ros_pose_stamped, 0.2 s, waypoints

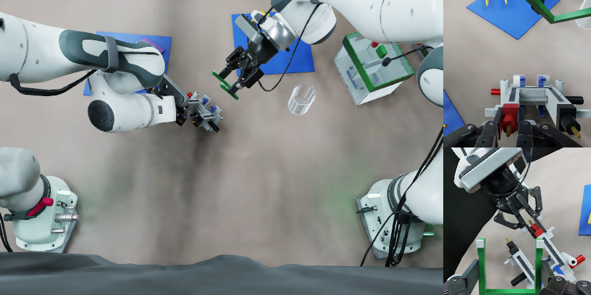R 302 -14 201, -55 70 -45, 81 33 -49, 77. L 270 117 124, 42 -40 -82, -72 -70 -2, 21. Camera -172 1 1146, 29 0 -96, 1 -100 1
right_pose: {position: {x: 0.3021, y: -0.0144, z: 0.2012}, orientation: {x: -0.574, y: -0.628, z: -0.084, w: 0.518}}
right_gripper: {position: 0.0771}
left_pose: {position: {x: 0.2699, y: 0.1169, z: 0.1238}, orientation: {x: 0.877, y: -0.372, z: 0.284, w: 0.110}}
left_gripper: {position: 0.0209}

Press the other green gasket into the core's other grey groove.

right_pose: {position: {x: 0.2918, y: 0.0155, z: 0.1812}, orientation: {x: -0.486, y: -0.683, z: -0.129, w: 0.530}}
right_gripper: {position: 0.0372}
left_pose: {position: {x: 0.2696, y: 0.1068, z: 0.1220}, orientation: {x: 0.876, y: -0.370, z: 0.285, w: 0.119}}
left_gripper: {position: 0.0001}
